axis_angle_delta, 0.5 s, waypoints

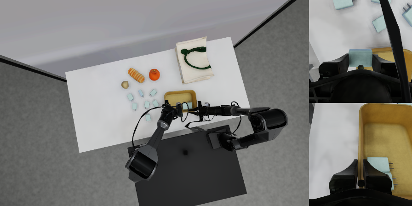R 230 -127 63, 12 78 -61, 99 -11 5, 8. L 265 55 115, -1 0 -100, 98 -21 -1, 47. Camera 291 124 895, 6 -1 -100, -20 -98 -1

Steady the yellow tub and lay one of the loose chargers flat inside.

right position: 0.0 0.0 0.0; gripper: 0.2
left position: 1.9 -6.3 0.4; rotation: -0.40 0.51 0.76 4.1; gripper: 4.1
